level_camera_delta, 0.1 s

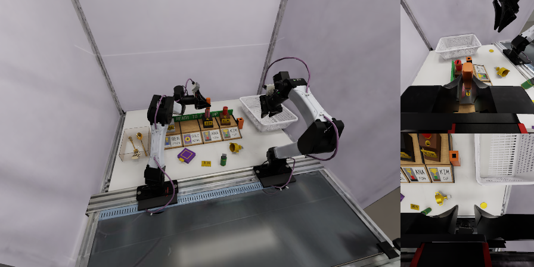R 361 528 726, -11 83 55, 98 0 20, 44. L 52 550 873, 100 -5 5, 5 2 -100, 20. Camera 756, 0 68 74, 100 0 0

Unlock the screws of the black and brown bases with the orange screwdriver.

R500500500500500500501 L500508501498500500480
